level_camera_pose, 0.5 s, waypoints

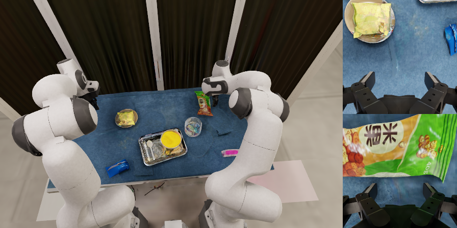R 253 1092 864, 0 100 1, 3 -1 100, 80. L -449 937 659, 18 95 -24, 12 -26 -96, 85. Camera 1101, -2 82 57, 100 3 0
R563773466500600501503499600080 L388734415518595476512474404085

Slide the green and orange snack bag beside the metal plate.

R556772467500600500499500600080
